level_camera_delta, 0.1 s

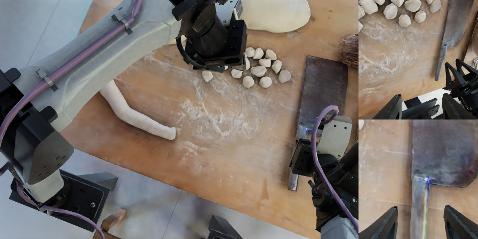R 292 698 45, 10 85 52, 98 1 -20, 45. L 102 572 182, 50 84 -21, 85 -52 -7, 37. Camera 763, 1 99 14, 100 -1 0

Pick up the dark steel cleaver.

R500500500500500500499 L501500497498500500499
